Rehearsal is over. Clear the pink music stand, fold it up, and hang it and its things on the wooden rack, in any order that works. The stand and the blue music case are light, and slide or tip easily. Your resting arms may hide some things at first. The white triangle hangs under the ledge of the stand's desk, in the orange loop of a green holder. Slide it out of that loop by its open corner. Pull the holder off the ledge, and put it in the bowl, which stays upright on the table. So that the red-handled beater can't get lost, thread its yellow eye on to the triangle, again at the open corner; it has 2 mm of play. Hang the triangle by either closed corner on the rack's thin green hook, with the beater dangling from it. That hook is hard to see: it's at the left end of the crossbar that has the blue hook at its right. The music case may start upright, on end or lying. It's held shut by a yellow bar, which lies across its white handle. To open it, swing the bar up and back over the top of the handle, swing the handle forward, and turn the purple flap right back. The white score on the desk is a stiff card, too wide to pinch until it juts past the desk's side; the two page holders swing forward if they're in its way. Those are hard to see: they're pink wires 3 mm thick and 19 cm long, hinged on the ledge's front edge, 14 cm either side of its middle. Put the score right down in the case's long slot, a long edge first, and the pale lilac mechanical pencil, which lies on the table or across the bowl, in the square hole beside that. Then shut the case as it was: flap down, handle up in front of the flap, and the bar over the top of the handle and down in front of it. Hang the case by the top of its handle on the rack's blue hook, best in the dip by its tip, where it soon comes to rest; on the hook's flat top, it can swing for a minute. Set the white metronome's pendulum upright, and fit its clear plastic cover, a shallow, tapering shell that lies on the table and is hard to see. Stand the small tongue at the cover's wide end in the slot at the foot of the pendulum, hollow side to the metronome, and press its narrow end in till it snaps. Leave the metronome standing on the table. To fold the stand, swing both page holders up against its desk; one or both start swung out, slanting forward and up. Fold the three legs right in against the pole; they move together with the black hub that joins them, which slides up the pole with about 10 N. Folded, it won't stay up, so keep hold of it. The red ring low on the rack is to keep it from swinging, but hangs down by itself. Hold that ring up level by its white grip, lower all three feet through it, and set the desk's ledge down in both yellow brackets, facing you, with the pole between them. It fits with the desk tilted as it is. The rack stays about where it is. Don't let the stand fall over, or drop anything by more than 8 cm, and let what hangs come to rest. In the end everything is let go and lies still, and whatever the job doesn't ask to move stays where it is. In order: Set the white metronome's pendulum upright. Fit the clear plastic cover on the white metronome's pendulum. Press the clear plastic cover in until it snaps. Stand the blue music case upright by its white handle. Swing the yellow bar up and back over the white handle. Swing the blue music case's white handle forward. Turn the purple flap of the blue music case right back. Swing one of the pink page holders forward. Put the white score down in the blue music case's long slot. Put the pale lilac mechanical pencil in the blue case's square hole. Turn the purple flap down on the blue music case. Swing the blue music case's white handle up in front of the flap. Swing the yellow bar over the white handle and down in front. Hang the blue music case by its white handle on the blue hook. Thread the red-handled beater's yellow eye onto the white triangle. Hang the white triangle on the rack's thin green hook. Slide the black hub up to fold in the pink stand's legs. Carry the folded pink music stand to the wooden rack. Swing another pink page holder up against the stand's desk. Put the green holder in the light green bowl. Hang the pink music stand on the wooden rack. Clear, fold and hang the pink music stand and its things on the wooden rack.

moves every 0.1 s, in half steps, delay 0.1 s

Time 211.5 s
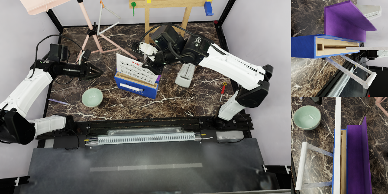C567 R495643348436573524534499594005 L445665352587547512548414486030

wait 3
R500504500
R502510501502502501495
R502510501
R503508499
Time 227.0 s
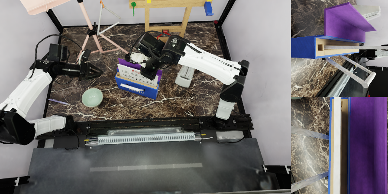C567 R494660348457589518534497594005 L445665352588547513548414486030

R495510504
R495508504
R495508504
R495508504
R495508504
R495508504
R495508504
R495508504
R496508502
R496504502
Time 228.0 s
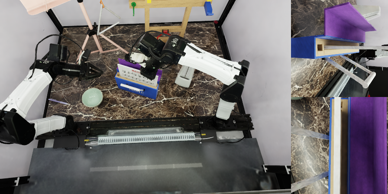C567 R494660348458589518534497594005 L445665352588547513548414486030

hold
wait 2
R500504500
R500510500
R500514500
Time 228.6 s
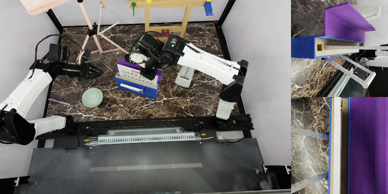C567 R493661348458589518534497594005 L445665352588547513548414486030

R500514500
R501510498
R503506499
R503506499
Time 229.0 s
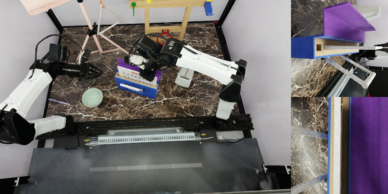C567 R493665349459589517534497594005 L445665352588547513548414486030

R506504499
R506502499
R507502497
R507500497
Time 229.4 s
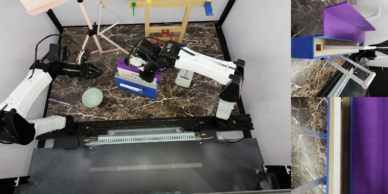C567 R492669349459590517534497594005 L445665352588547513548414486030

R508498495
R508494495
R509492497
R509490497
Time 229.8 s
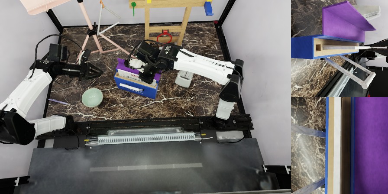C567 R492672349459590517534497594005 L445665352588547513548414486030

R509492497
R509490497
R509490497
R510488495503500507495
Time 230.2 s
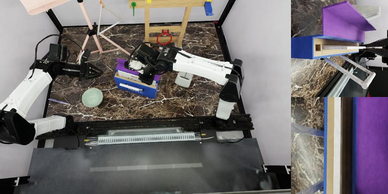C567 R492675349460590517534497594005 L445665352588547513548414486030

R510488495503500507495
R510486495503500507496
R509486497
R509488497
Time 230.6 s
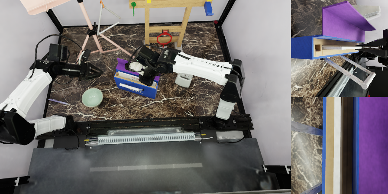C567 R492678349459590517534497594005 L445665352588547513548414486030

R509488497
R509484497
R510478495
R510474495
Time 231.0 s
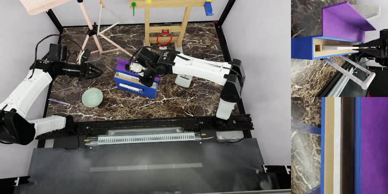C567 R492680349459590517533497594005 L445665352588547513548414486030

R510472495
R510472495
R510472495
R510474495
R508480495
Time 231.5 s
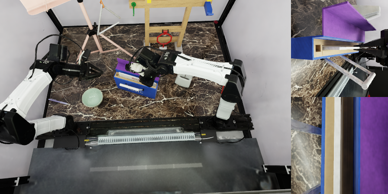C567 R492679349458589518533497594005 L445665352588547513548414486030

R504486498
R503494499
hold
hold
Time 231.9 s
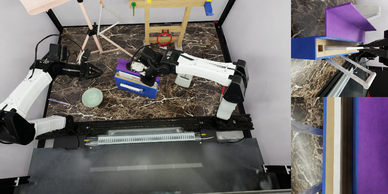C567 R493677348457588518533497594005 L445665352588547513548414486030

R500498500498500499514
R500500500498500499510
R500498500498500499508
hold
hold
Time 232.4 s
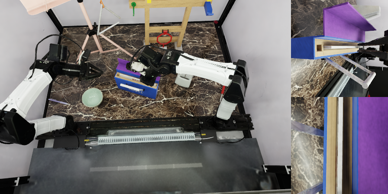C567 R493676348457588518533497594015 L445665352588547513548414486030

hold
R507478497
R513454494
R518432495
